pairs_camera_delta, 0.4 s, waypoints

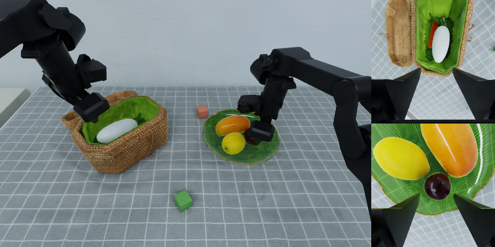R 233 28 647, 0 72 69, 44 -62 65, 71. L -251 -28 525, 2 61 80, 74 53 -42, 66. Camera 532, 0 -73 -69

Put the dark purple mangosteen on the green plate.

R: position x=+38 y=-11 z=-92 rotation rx=+0.7 ry=+3.0 rz=+2.5 grip=+1 | L: position x=+0 y=+0 z=+0 grip=+1
